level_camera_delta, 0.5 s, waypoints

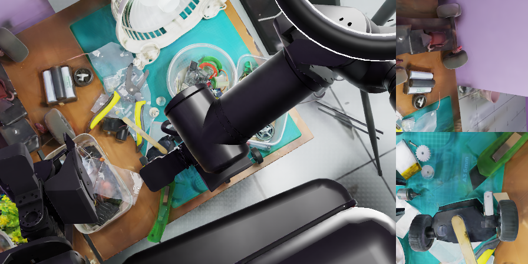R 8 1211 212, -4 98 21, -56 -20 80, 23. L -284 1066 177, -27 59 76, 94 0 33, 105. Camera 1246, 0 98 18, 100 0 0

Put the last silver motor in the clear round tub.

R499518503500500500496
